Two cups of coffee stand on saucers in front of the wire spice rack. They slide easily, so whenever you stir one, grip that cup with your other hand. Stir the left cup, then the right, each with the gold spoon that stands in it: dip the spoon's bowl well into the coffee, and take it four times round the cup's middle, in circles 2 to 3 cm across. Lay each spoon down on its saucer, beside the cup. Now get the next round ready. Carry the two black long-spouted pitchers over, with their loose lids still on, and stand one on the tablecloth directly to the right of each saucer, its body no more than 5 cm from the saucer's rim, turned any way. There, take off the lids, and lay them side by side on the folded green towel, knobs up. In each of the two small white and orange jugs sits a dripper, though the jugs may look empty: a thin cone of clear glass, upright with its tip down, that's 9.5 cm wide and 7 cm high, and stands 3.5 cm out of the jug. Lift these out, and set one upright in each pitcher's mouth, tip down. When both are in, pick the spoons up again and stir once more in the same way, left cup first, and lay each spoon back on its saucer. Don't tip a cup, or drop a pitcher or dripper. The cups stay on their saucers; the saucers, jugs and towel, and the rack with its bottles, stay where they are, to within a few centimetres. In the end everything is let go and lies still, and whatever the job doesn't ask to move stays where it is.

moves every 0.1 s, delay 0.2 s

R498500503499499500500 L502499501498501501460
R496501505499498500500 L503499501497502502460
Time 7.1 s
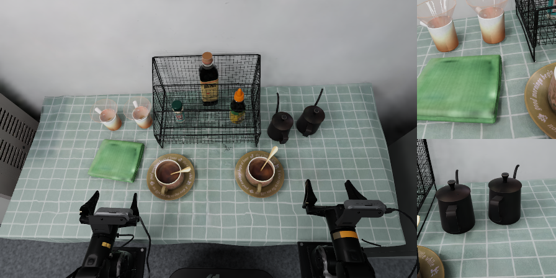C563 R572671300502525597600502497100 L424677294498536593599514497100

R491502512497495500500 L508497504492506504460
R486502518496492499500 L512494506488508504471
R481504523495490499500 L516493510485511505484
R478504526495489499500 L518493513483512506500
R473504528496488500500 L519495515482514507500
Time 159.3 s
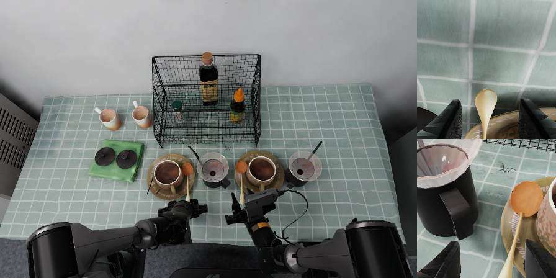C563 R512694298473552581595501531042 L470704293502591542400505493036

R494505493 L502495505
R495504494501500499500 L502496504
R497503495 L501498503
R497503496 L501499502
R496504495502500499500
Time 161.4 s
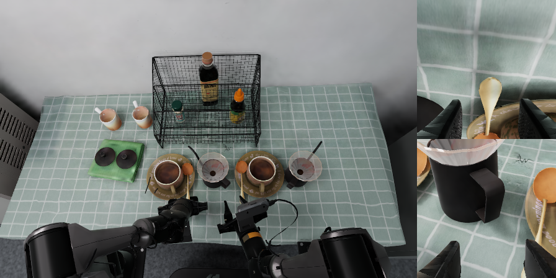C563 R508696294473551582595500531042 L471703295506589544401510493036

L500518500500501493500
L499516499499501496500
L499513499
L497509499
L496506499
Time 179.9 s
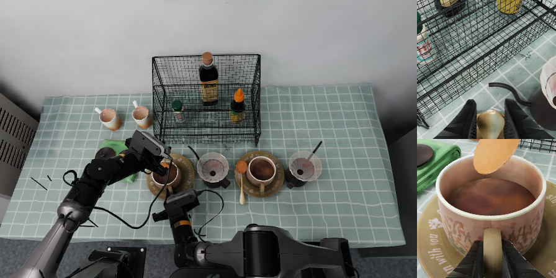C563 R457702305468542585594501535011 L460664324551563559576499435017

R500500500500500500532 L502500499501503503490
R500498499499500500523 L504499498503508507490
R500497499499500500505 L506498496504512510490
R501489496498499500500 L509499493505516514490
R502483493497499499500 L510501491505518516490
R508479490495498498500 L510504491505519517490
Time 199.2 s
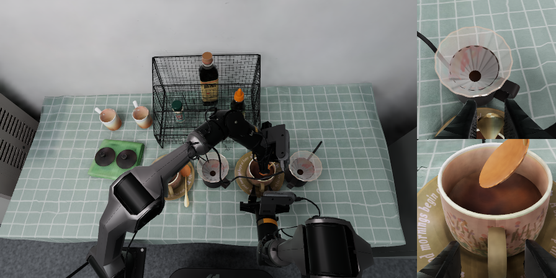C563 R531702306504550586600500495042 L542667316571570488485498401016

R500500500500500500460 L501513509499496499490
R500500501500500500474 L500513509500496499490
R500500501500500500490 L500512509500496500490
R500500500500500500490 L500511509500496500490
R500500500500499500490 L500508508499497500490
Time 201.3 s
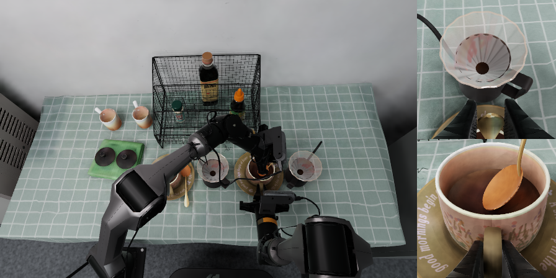C563 R531702306504550587600501495011 L542674318571569491490497401016

L498513513503499502490
L506506509
L514500505
L515498495
L514498484
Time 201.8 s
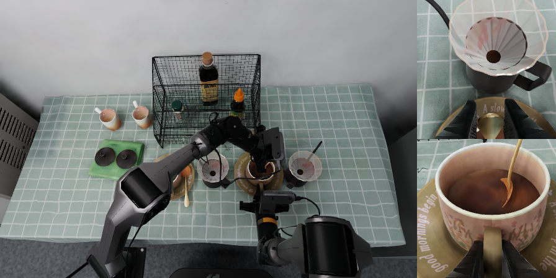C563 R531702306504550587600501495011 L543679322570571494493498400016

L504499479
L494500479
L483498487
L479498495
L482496505
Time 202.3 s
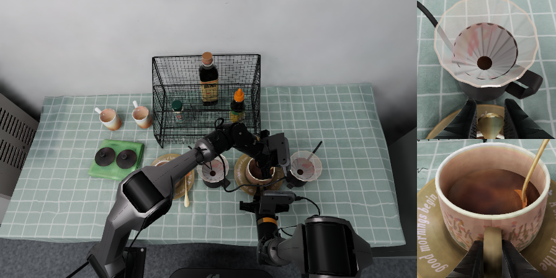C563 R531702306504550587600501495011 L543680316570572494493498400016

L486496516
L497495518
L507495517
L516496507500503500490
L520498498500503501490
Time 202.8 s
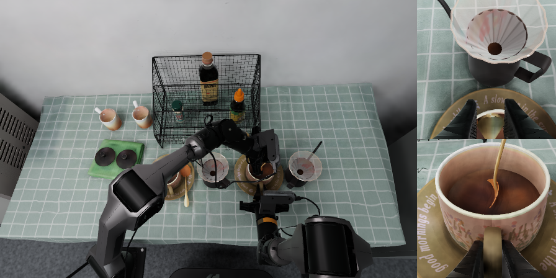C563 R531702306504550587600501495011 L540679323571570496495500400016

L517500487500503501490
L514499479501503501490
L503499476501503501490
L493500478
L484498487
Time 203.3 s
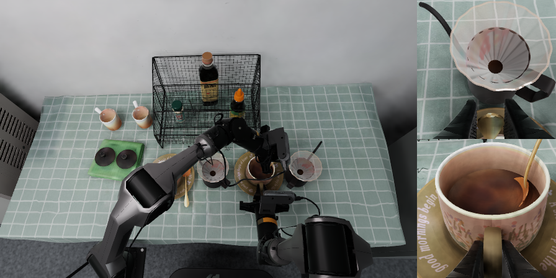C563 R531702306504550587600501495011 L545680318570571493493497400016

L479498495
L482497505
L486496516
L497495518
L507494517
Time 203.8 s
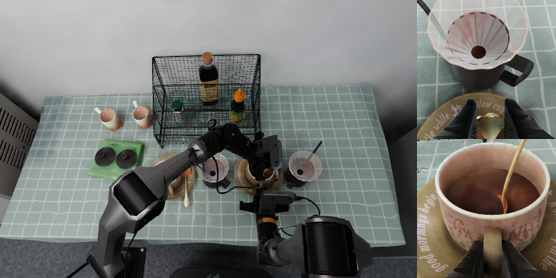C563 R531702306504550587600501495011 L539680318570571494493499400016

L516496507
L520499499500503501490
L517500487500503502490
L514499479501503501490
L503499476502503501490
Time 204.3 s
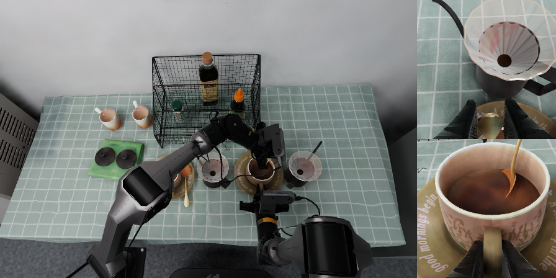C563 R531702306504550587600501495011 L545679322571570494494498400016

L493499477
L484498487
L479497495
L483496506
L486496515
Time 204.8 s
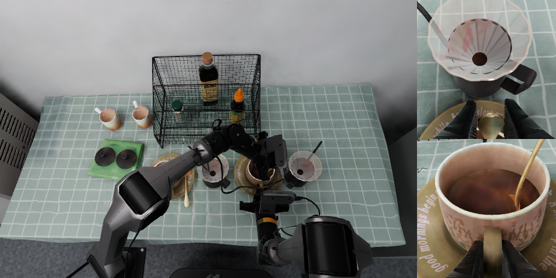C563 R531702306504550587600501495011 L541680316570571493492498400016

L497495518
L507494517
L517496507
L520498498
L517500487
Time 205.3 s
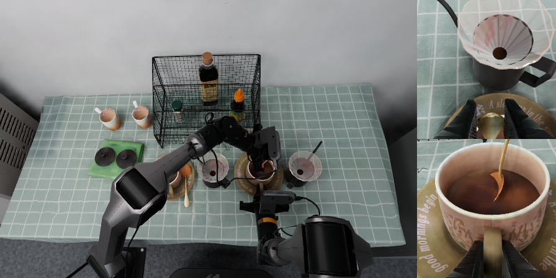C563 R531702306504550587600501495011 L542679324571570495494500400016

L514499479501503501490
L503499477
L493500478
L483498487
L479497495
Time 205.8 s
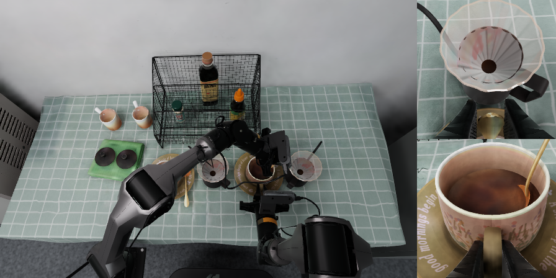C563 R531702306504550587600501495011 L544680318570571493493498400016

L483497505
L486496515
L497495518
L507494517
L517496507
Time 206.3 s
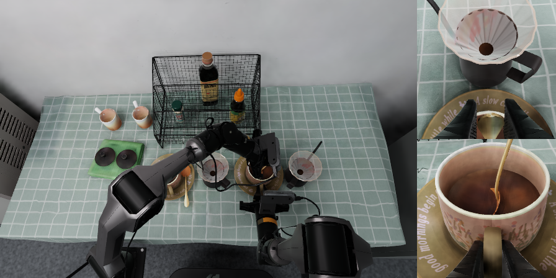C563 R531702306504550587600501495011 L539680321571570495494500400016

L520498499
L517500487500502502490
L514499479501503502490
L503498480501503501490
L494498485
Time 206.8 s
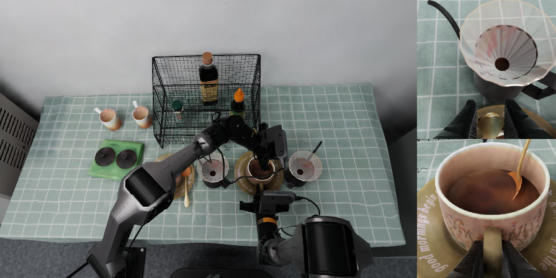C563 R531702306504550587600501495011 L546680320571571493493498400016

L489487494
L490477501
L492464504
L494455503
L495459499
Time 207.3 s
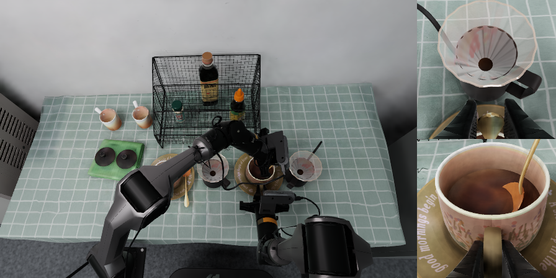C563 R531702306504550587600501495011 L543674319571570494493498400016

L495467497
L496480497
L496489498
L496493498
L497494499
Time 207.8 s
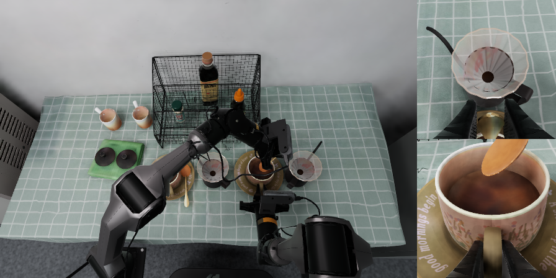C563 R531702306504550587600501495011 L543665319571570493492498400016

L497494499
L498494499
L498496499
L499498500
hold
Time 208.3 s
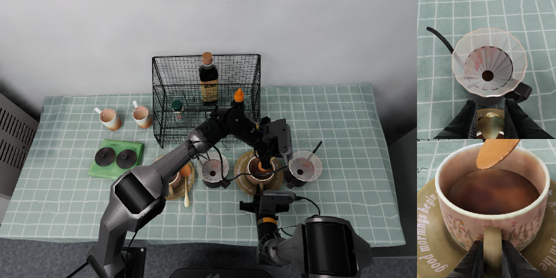C563 R531702306504550587600501495011 L542664319570571493491499400016

hold
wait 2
R500500500500500500526 L498501499502501501490
R500500500500500500526 L496501498503503503490
R500498499501500500519 L491502494507507506490
R501494498 L487503490510510508490
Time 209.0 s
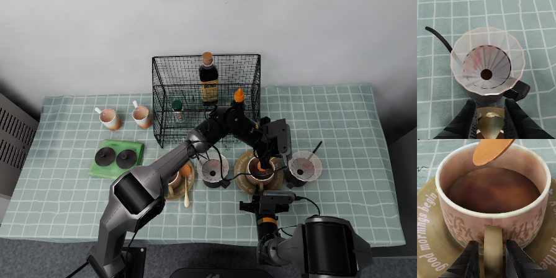C563 R531703306503551586600501496033 L542664319570571494491500400016

R500487494502497503500 L484505488513514510490
R501480490503495505500 L483508486514516511490
R503475493501492507500 L482513484514517513490
R505472497500491509500 L482516484514517514490
R508473506497489510500 L482518485514517514490
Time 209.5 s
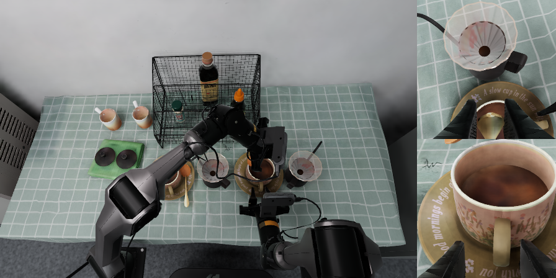C563 R530699303495551586600504504036 L535664317559581496474514405016

R509475512495488510500 L482520486514518514490
R510478513495487509500 L483521487514518514490
R509479510496486509500 L483521488514518514490
R510480504498487508500 L483521489513518515490
R510481499499488507500 L483521489513518515490
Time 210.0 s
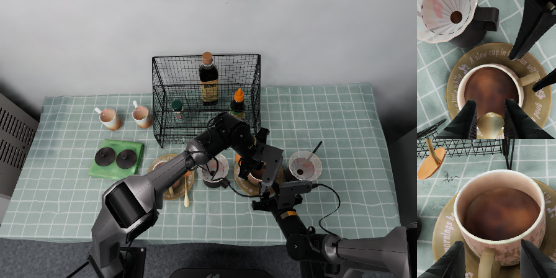C563 R535689307472556578596520520036 L527671312540591501446525419016

R511482494500489506500 L483521490513518515490
R511483490500490506500 L483521490513518515490
R513484485501492504500 L484521490513518515490
R515486481501495503500 L485521491512518515490
R521488481501500499500 L486522491512518515490
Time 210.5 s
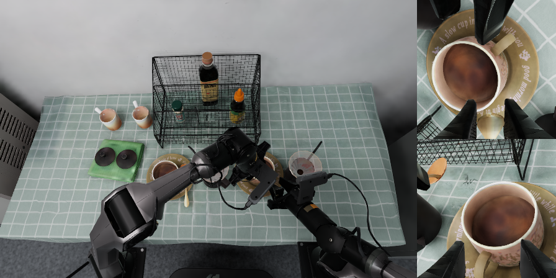C563 R540683303457554573590529532036 L520678309523597510424524439016

R525489481501504497500 L488522492512519515490
R532488487500511493500 L490522492512519515490
R537485493499516492500 L492522493513519514490
R527485498500513494500 L495517495509513510490
R529482502500514494500 L496518495508513510490
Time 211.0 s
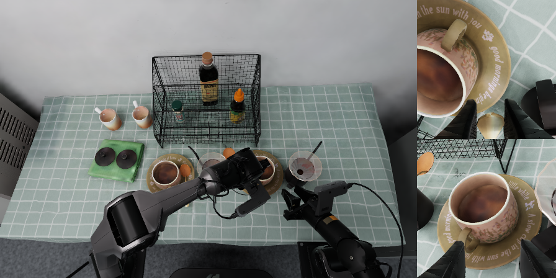C563 R551680297467557575594523524036 L516684306508598520410516460016

R533478505499517494500 L496520494509514511490
R528479506500515495500 L496520494508512510490
R531478505500515495500 L496522494508513511490
R534478505499517494500 L496523494508514511490
R531480505499515495500 L497520495507513510490
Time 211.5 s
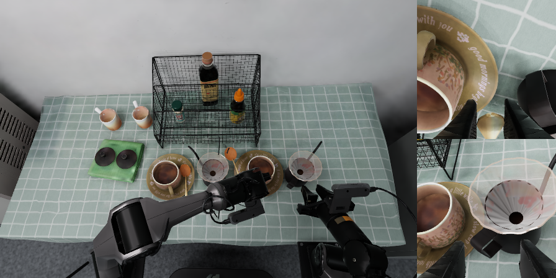C563 R563676298487562577599514505036 L514689304500595530403507476016

R533479504499516495500 L497521494508513511490
R537478503498517494500 L496522494509515512490
R532480503499515495500 L497521494507513511490
R529482503500514496500 L496522494508514512490
R527483502500513496500 L496524493509516513490
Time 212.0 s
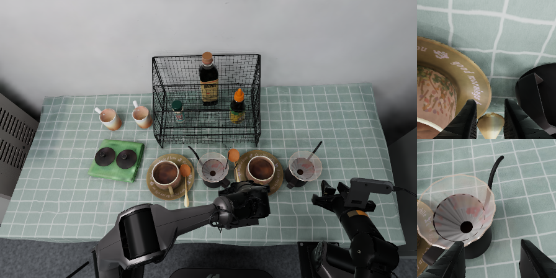C563 R577670299510567574599504484036 L512695302493591541400495493016

R519485502501510498500 L497520494507513510490
R512487503502507499500 L497521494507512511490
R506489503503504500500 L497521495507512512490
R504490504503503500500 L497518495506510510490
R502491504504502500500 L497518496504507510490
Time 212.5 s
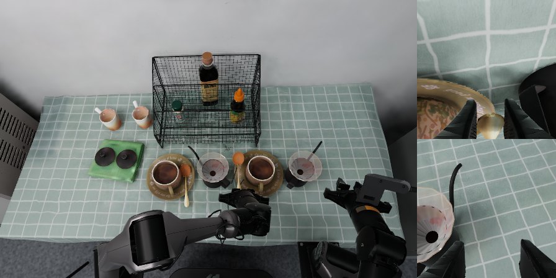C563 R584668298520569570596500473036 L512701301489585551402482508016

R501491504504501500500 L497517497503505509490
R501491504504501500500 L497517497503504509490
R501491504504501500500 L497512498502503507490
R501491504504501500500 L498510498502502506490
R500493504503501500500 L498510499502502506490
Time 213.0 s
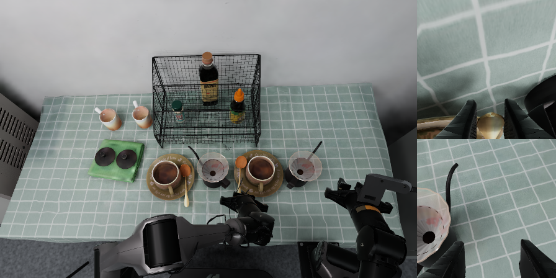C563 R584667298521568570596499472036 L512706300485582555405473513016

R500495502 L498510498502502506490
R500497501 L499510498501501505490
L499509498501501504490
L498507498501501504490
L497506498501501504490
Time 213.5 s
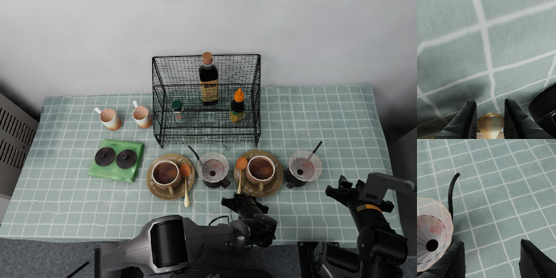C563 R584665299521567571596501471036 L512708300483581556405470513016

L498505498501501503490
L498504498501501503490
L497504498501502503490
L497504498501502503490
L498503498500501503490
